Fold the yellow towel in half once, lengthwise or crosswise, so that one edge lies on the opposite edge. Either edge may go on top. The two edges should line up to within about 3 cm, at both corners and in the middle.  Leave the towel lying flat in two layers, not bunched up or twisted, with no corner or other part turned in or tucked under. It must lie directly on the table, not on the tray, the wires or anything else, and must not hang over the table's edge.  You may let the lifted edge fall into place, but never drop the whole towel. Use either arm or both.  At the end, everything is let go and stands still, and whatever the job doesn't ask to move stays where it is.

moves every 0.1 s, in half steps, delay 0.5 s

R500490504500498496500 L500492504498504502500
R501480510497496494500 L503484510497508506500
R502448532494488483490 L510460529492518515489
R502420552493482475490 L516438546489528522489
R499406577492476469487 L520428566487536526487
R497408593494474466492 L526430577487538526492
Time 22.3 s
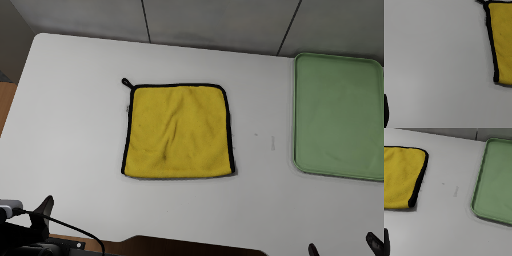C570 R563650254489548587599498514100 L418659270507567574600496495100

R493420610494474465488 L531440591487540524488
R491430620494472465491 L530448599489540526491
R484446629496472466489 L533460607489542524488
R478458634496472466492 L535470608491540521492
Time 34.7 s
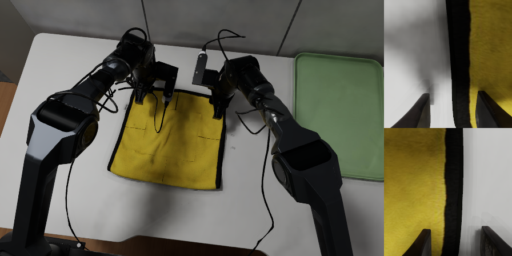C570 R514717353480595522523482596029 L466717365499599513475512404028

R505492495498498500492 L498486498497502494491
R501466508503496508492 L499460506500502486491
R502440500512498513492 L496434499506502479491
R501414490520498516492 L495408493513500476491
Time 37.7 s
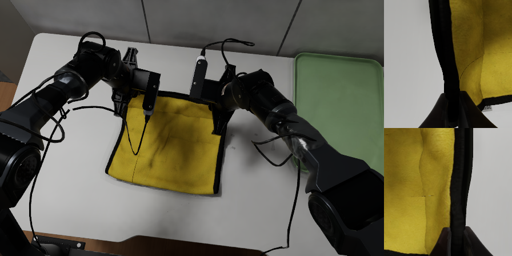C570 R510690336474590534522471593009 L462691347513597522477524406009

R504492501 L499478508506502499492
R502496502 L497478508506502499492
R502496502 L497480508506502501492
R502496502 L499480506506504501492
R502496502 L499480506506502499492
R495486474502498498492 L494468481508504501492
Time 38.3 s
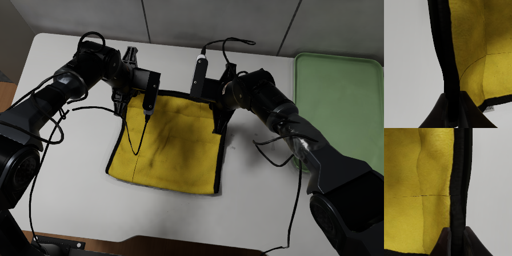C570 R510688336474590535522470593009 L462690348513597523477525406009

R487474447503496496492 L488456453508506503492
R490476451503496496492 L488460455508506503492
R487482443503496496492 L486466449508506503492
R486488433 L483470440510504503492
R489494445 L486474451508504503492
R488500439501502496492 L483480448508502503492
R486504431501504496492 L483486440510500503492
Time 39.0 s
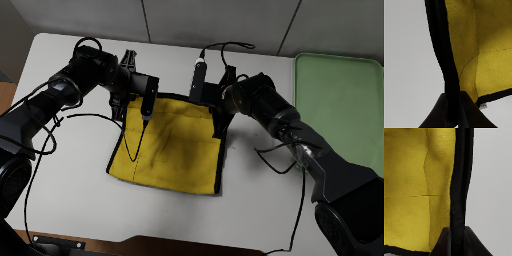C570 R509685332474590536520469593009 L462687343513596524475526407009

R492504449 L486488453508500503492
R491512443500504496492 L484496450508498503492
R488518435501506496492 L483502442508498503492
R487528425498506496492 L481514430504498503492
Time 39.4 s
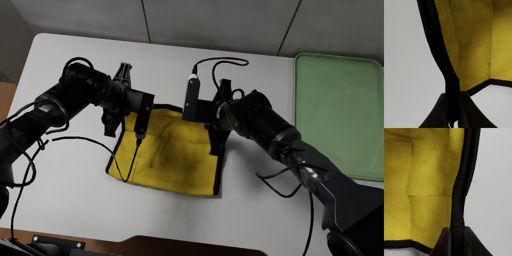C570 R507682321475589537517466592009 L460684332512596526473529408009

R484538419494506499492 L481522426499498504492
R485546425490506499492 L484530431497496504492
R487552431488508499492 L484536435497496504492
R490558439488508501492 L487542443496498502492
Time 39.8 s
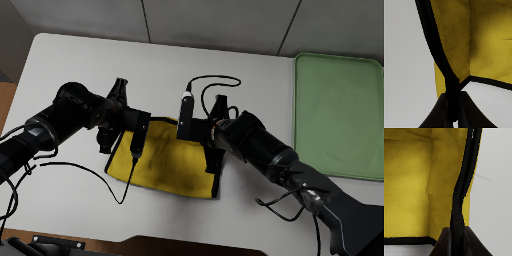C570 R505682312477589539516464592009 L458684324511595529472531409009

R491558447490506501492 L486544451496498502492
R495546462492506501492 L490532467
R498546470492506499492 L493528479498498500492
R501548476490506499492 L494528483
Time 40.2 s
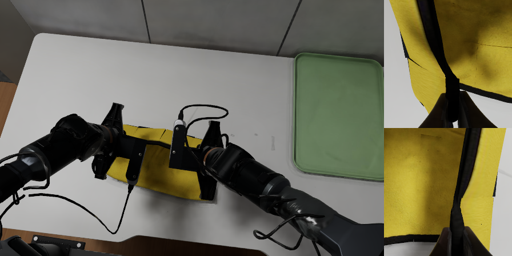C570 R502688299479590538514465592009 L455689311508596528471529409009

R501548476490506499492 L494530483496498500492
R503544477492506499492 L494526483
R502538482492508499492 L494524487496500502492
R502534486492508499493 L495520489
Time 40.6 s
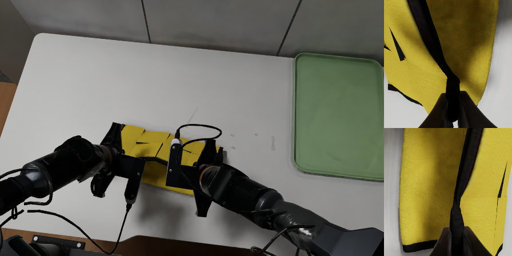C570 R500694292478591536514467593009 L454696303507596526471527408009

R503532488492508499492 L495520489496498502492
R501530488492508501492 L497518490
R500532486492506501493 L497516492496498500492
R501528488492506501493 L497514492
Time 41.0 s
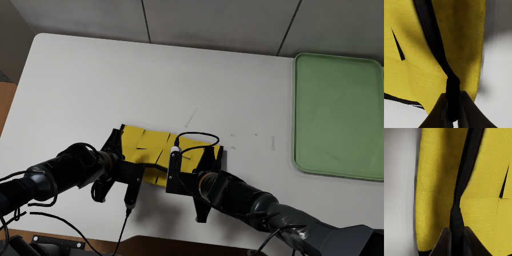C570 R500699289477591534513468594009 L453700301508596525470527408009

R501522490494506501493 L497508494
R501516492494506501493 L497506494
R501514494494508501493 L495506495
R499514494494508501493 L495504495
